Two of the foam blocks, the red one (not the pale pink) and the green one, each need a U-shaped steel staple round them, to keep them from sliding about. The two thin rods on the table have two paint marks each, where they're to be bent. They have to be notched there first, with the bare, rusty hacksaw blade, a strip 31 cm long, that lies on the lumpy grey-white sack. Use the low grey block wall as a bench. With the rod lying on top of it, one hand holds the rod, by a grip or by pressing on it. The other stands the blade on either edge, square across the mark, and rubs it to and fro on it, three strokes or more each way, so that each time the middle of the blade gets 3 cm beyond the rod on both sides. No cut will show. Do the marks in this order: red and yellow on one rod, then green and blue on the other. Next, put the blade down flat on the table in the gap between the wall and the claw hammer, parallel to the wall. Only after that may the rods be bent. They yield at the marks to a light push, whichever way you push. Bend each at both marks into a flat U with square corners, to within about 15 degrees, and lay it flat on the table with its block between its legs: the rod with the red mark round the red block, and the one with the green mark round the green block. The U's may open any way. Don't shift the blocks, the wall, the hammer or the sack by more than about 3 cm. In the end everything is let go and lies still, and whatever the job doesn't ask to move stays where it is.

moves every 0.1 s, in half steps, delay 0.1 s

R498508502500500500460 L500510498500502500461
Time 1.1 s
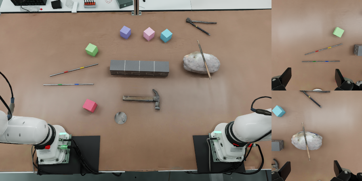C570 R634634408498600494600502501090e635594298 L377633405497600500600503495089e373592290

R494518504500500500460 L502518498500506500461
R484548512500498500460 L504548492500516500462
R474574520500496500476 L506572488500526500478
R458614527498494500491 L508608476500538498493
R448640531498492498500 L510634464502546498500
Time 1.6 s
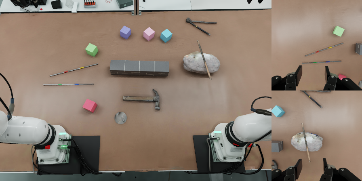C570 R632641410498600494600502502047e634594299 L377641406497600499599503488051e373592290

R442660535498492498500 L513654452502552498500
R440670535498492498500 L515664444502556498500
R440672535498494498500 L515666440502558498500
R442670535498494496500 L515666442502560498500
R442666535498494496500 L513664444502560496500
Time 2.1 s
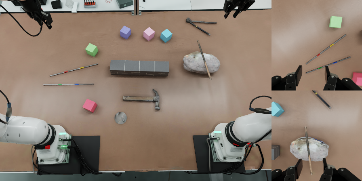C570 R622671417499600492600502508047e632596304 L380672402497600498590502457051e373591284

R444664537498494496500 L513662448502560496500
R448664537500494496500 L513662450504560496500
R452664537500494496500 L513660454504560496500
R462660530500494494500 L512662458502560496500
R468654524500496494500 L512666464500560498500
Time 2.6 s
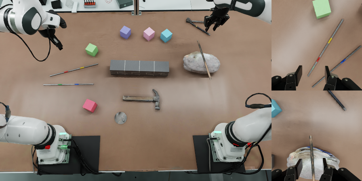C570 R611704424499600491599502513047e629602316 L382704394498600500567501426051e373591284

R478634516 L512670470500564498500
R484614510 L514672476500568496500
R492584504 L512664482500556498500
R498558500 L510656486498540498500
R500532500 L508632492498524498500
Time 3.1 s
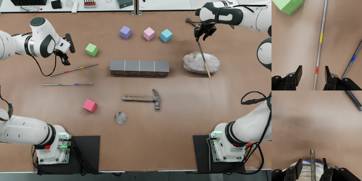C570 R607730426500599489599501515047e626610326 L384736388499600500535501406051e375594296

R500516500 L508614498500512498500
L506584502500506498500
L504560504
L504534506
L504518510
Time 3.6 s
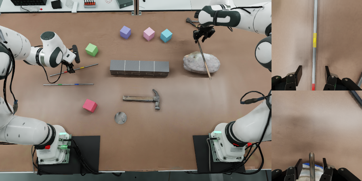C570 R607733426500599490599501515047e626611328 L385756385499600499529499404051e377601311

L504506512
R498498496 L504500512
R498496496 L504498510
R500496496 L504498510
R502496498 L504500508
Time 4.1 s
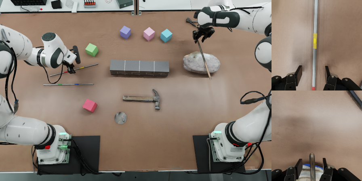C570 R607733426502600491599500514047e626611328 L385758386499600499528499404051e377602313

R502496498 L504500508
R502496498 L504502506
R502496498 L502502502
R502496498
hold
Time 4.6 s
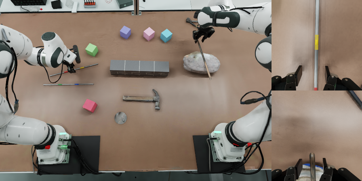C570 R607733426502600491599500514047e626611327 L385758387500600500527500404051e377602313

hold
hold
hold
hold
R500514498500500500482 L500498500500500500470
R500528496500500500482 L500498500500500500470
